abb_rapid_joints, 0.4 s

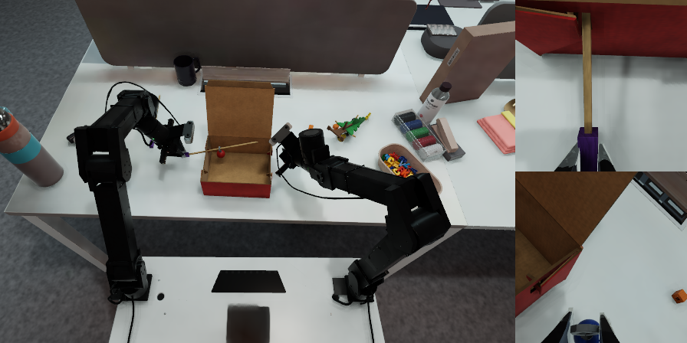R joints 27 90 47 8 2 -27, 396 -111 109, 74 35 -58, 61 -70 36, 18. L joints 1 122 98 -66 30 93, 407 223 56, -1 -50 -87, -100 1 1, 11. Camera -182 -1 871, 54 -2 -84, 0 -100 3
T_ROB_R: MoveAbsJ [26.7,89.6,47.2,7.9,1.8,-26.9], vmax, fine, tool0;
T_ROB_R: g_MoveTo 17.7;
T_ROB_L: MoveAbsJ [1.3,121.6,98.1,-66.2,30.2,92.7], vmax, fine, tool0;
T_ROB_L: g_MoveTo 11.0;

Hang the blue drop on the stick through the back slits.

T_ROB_R: MoveAbsJ [23.3,91.9,55.4,-1.7,-13.5,-44.6], vmax, fine, tool0;
T_ROB_R: g_MoveTo 11.5;
T_ROB_L: g_MoveTo 0.0;
